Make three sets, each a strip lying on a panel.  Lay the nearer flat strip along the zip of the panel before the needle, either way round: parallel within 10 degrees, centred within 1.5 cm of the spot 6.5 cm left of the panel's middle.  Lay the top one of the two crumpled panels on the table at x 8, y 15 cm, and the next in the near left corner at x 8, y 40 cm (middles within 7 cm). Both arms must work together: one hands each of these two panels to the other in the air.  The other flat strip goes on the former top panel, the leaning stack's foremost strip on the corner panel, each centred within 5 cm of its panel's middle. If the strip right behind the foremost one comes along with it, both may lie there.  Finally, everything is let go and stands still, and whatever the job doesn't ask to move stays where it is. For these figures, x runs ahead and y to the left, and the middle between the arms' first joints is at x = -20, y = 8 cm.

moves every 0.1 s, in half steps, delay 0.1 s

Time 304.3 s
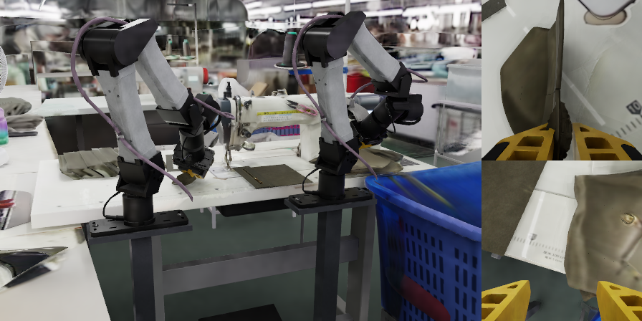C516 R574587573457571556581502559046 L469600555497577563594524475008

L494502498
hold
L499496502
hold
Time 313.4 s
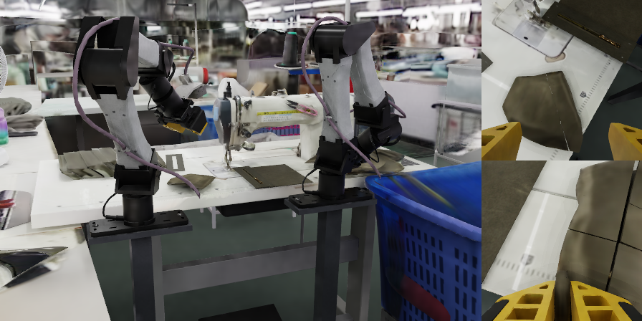C516 R565603580454565561580502559009 L468569551542575551578499438059

hold
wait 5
R500490500 L499484496507508492500
R500482500 L497470489513518483500
R501454502 L501454482521528477500
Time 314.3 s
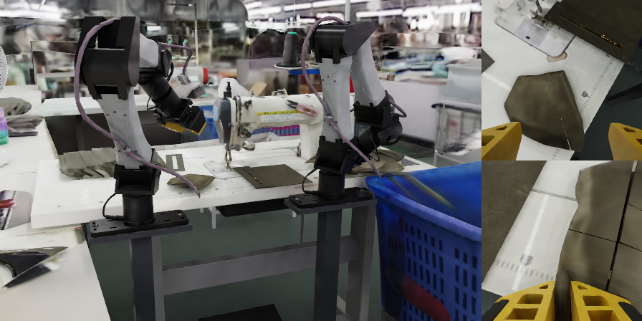C516 R565603580454565560580502559009 L467569552542575552579498438059

R503428503502498494493 L513444477528536471500
R506440508504498493493 L521454479521532477500
R508438509505496491493 L525460480521532479500
R499434502498494493493 L522458484521530479500
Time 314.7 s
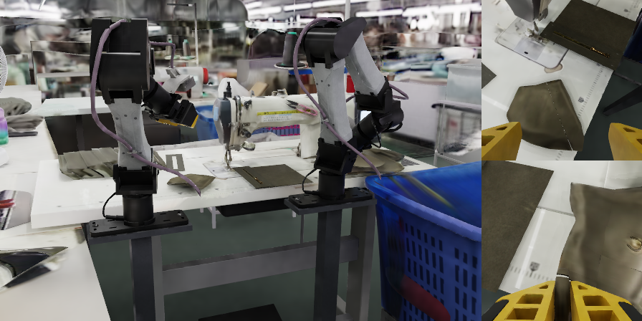C516 R565594580453566559580503559009 L465564550554566553573496432059

R501416504499490489493 L515454484521528477500
R504432507504492487493 L517458486520524481500
R498436506502490488493 L518456489522524482500
R492432500497490491493 L517456486520526481500
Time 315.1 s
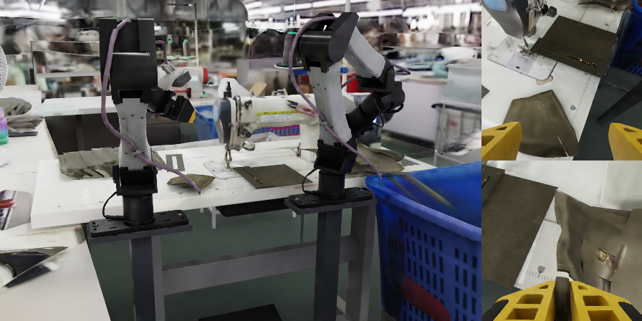C516 R565582580453568556579503562009 L465560548563557552566495425059

R493416502499488489493 L513452485521526479500
R499434504502490488493 L513458491522524482500
R487438500502488488493 L513456491524524482500
R473436494498486491493 L512454487523524480500
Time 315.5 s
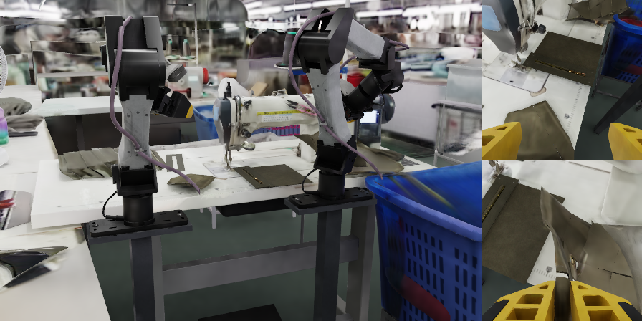C516 R564570580452571551576503565009 L465556546571550550560494420059

R465422492499484489493 L510450488525524478500
R474440496501488490493 L511456493526522483500
R464450494501490490493 L511464497524516488500
R450454485496488493493 L509472498521512492500
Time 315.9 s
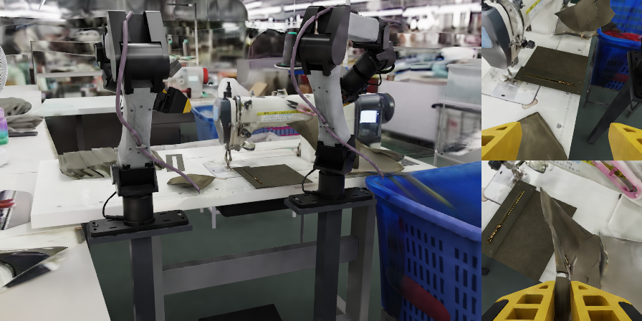C516 R559559579451574546570501572009 L465552544579541546553494415059

R437446479495488494493 L509478498515508492500
R454456486499494496493 L506482500511506493500
R448466485497494497493 L506484500506504493500
R437472479494490498493 L506486500506502495500
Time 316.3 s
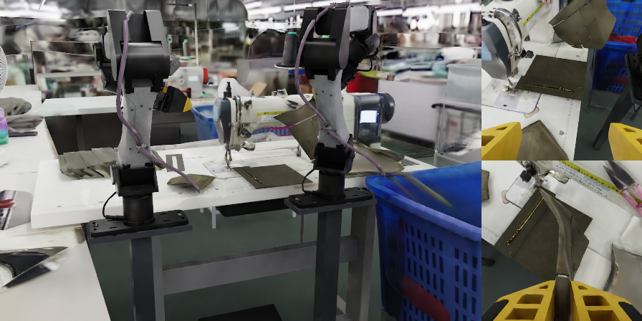C516 R550551576450576541563499578009 L465551544581538546550498413059

R426468476494488498493 L504492499
R444474479496494499493 L502496499
R444478479496494501493
R436482477494488500493
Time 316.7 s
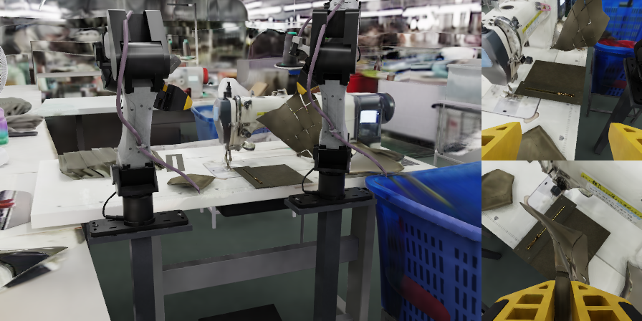C516 R539547572447578534554499584009 L466549544582535546549498413059

R424478475496482499493
R448482485498490499493
R448484485498488499493
R438488484499480498493
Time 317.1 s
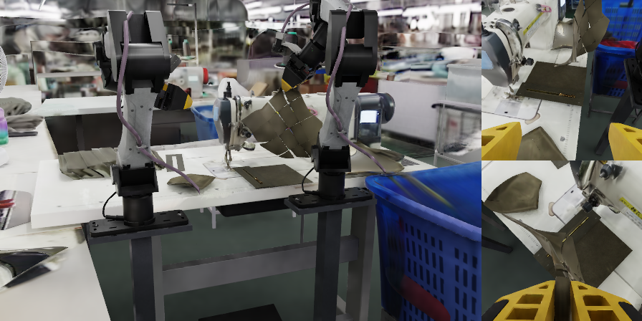C516 R528545568444579525542501591009 L466549544581535546550499413059

R438488484500478500493
R436496485498474499493
R430498483500468500493
R447498488500478500493
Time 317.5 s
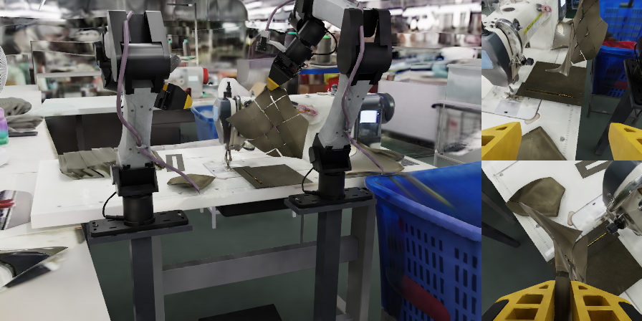C516 R517544564441580514525501597009 L466549544581535546550499413059

R446498486499476502493
R434498484501468502493
R447498488501474502493
R448498486499474502493
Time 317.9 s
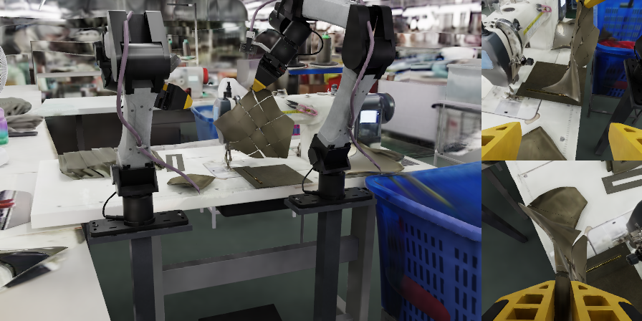C516 R508544561440580503507502600009 L466549544581535546550499413059

R446494486503472503493
R442494485503470503493
R459496490503480503493
R465494492503482505493
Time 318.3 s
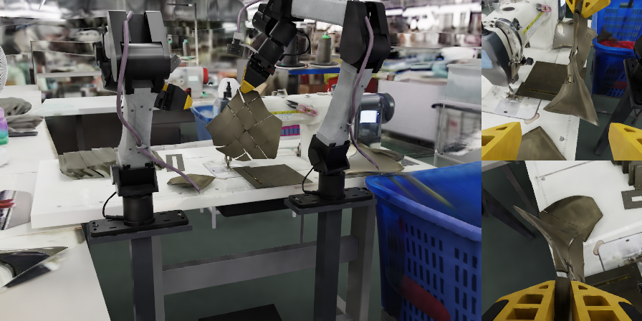C516 R500545559441581494493503600009 L466549544582535546550499413059

R467492492503482505493
R465494492503482505493
R467494490503482505493
R469494491502484507493
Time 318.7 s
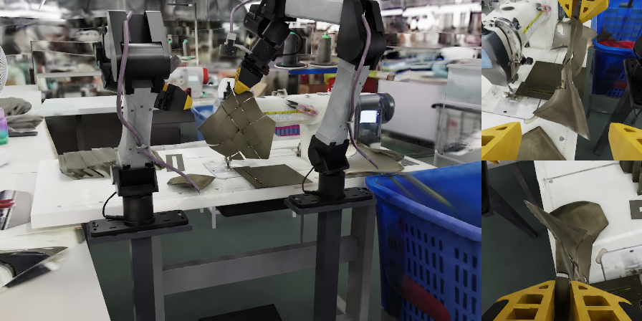C516 R496545558443581489485502599009 L466549544582535546550499413059

R471492491502486507493
R471494491500486506493
R471492491500486506493
R477494493500488506493
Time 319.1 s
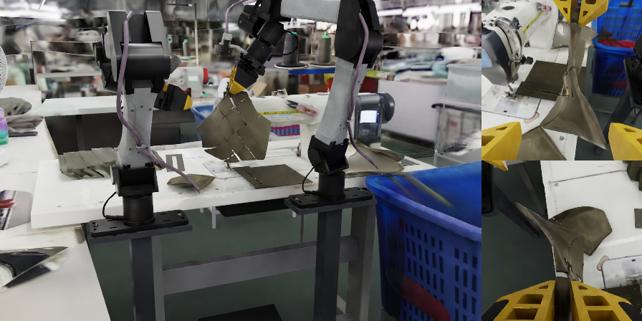C516 R493545557443581486479502598009 L466549544581535546550499413059

R483492495500492506493
R485492495500494506493
R487492496500494506493
R487494494501496504493
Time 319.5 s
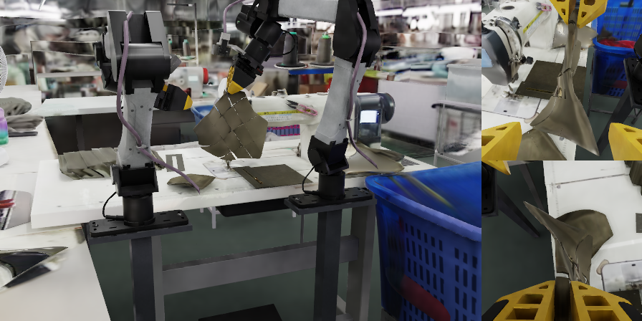C516 R492545557443581485477502597009 L466549544581535546550499413059

R487494494501496504493
R490494497
R494496498
hold
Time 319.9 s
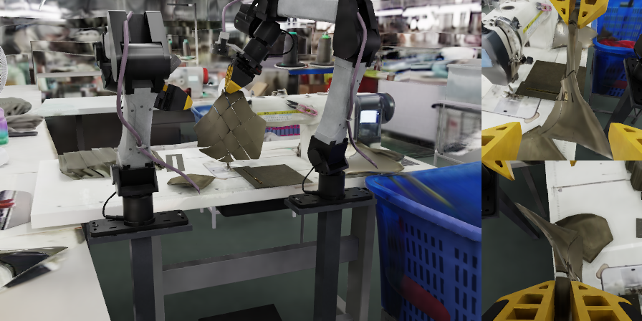C516 R491544556442580484475501597009 L466549544581535546550499413059

hold
hold
hold
hold
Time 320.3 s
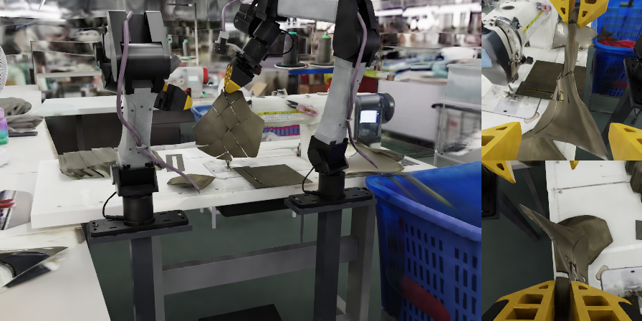C516 R491544556442580484475501597009 L466549544581535546550499413059

hold
hold
hold
hold
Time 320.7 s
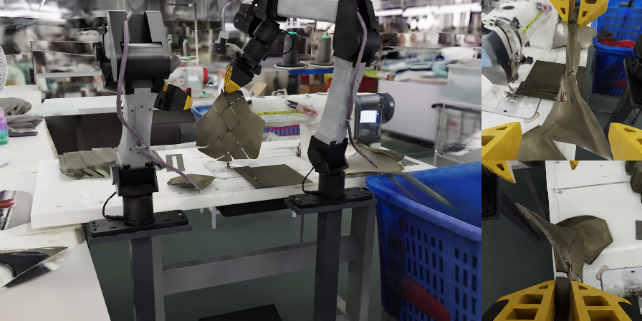C516 R491544556442580484475501597009 L466549544581535546550499413059

hold
hold
hold
hold
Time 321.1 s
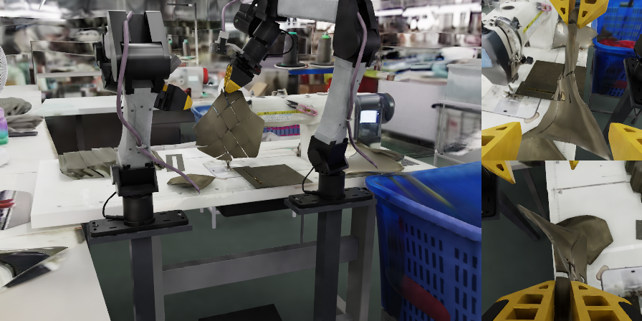C516 R491544556442580484475501597009 L466549544581535546550499413059

hold
hold
hold
hold
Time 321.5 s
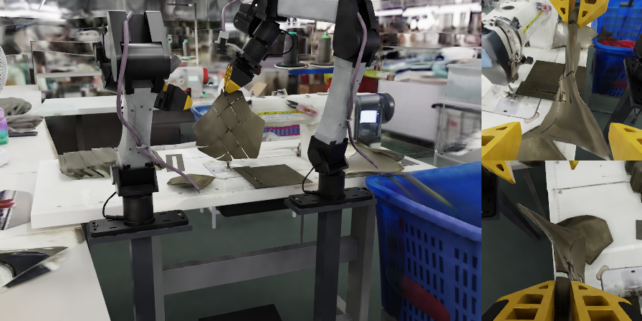C516 R491544556442580484475501597009 L466549544581535546550499413059

hold
hold
hold
hold
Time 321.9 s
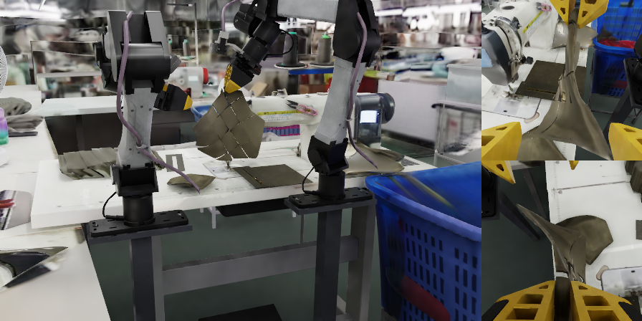C516 R491544556442580484475501597009 L466549544581535546550499413059

hold
hold
hold
hold
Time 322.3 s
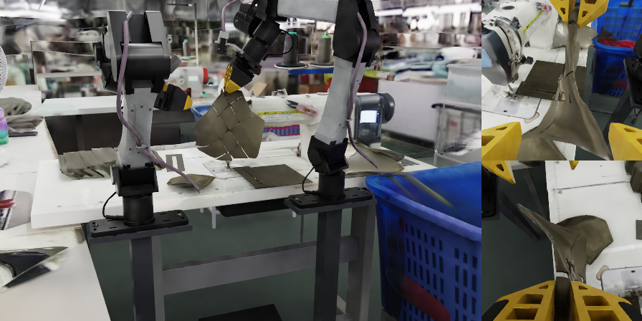C516 R491544556442580484475501597009 L466549544581535546550499413059

hold
hold
hold
hold
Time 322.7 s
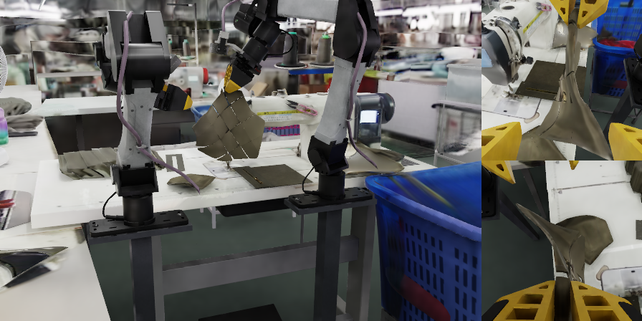C516 R491544556442580484475501597009 L466549544581535546550499413059

hold
hold
hold
hold
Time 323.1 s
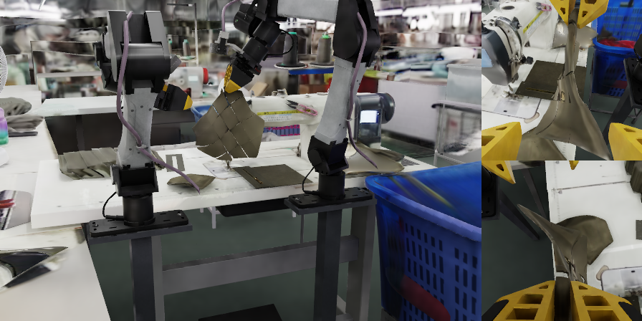C516 R491544556442580484475501597009 L466549544581535546550499413059

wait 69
L525512506500492500495
L550524509500486500495
L564532496482478490500
L551538497465472485500
L532542512462472487500
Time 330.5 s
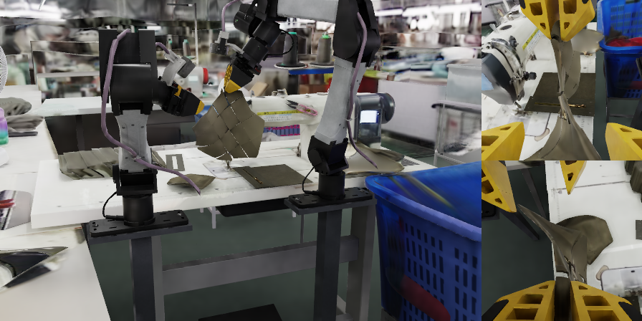C516 R491544556442580484475501597009 L474550545580531551549514414055

L520536525469476491500
L513530527476480495500
L510526522482484497500
L509524519486486498500
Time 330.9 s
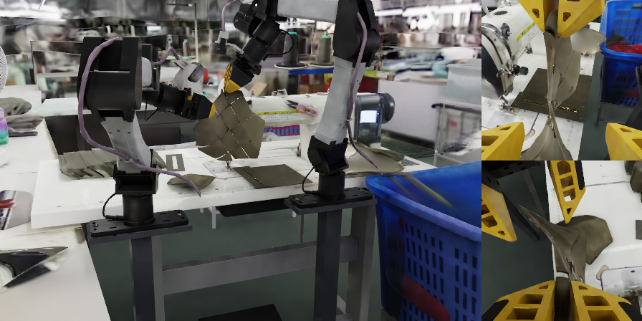C516 R491544556442580484475501597009 L480554547578533553556503417055

L507520517490490499500
L507520517489490501500
L508518515491492502500
L508518515494492500500
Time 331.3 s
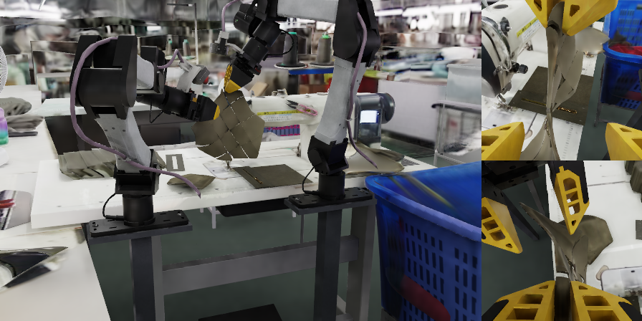C516 R491544556442580484475501597009 L482556549577534554557500418055

L502514513494492500500
L500514508494494500500
L498512508494494500500
L498510506496496501500
